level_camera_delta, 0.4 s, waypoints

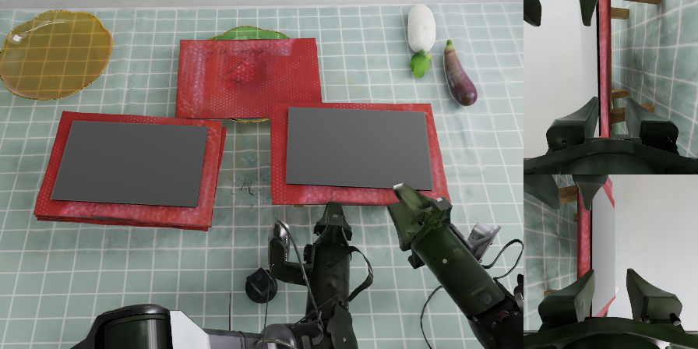R 198 663 285, -40 24 88, 2 -96 27, 38. L 99 705 277, 15 34 93, -1 94 -34, 30. Camera 813, -2 89 45, 100 2 0

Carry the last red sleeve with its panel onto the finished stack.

R500500500500500500501 L505503539500500500501
